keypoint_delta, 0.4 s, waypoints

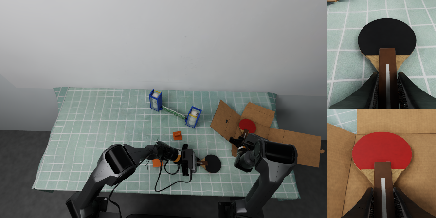R 418 894 341, 37 57 73, 89 0 -45, 22. L 163 894 216, 81 58 -5, -5 0 -100, 22. Camera 911, 0 87 50, 100 0 0

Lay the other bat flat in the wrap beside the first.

R500500501483502507516501490 L499502500499500480501501517
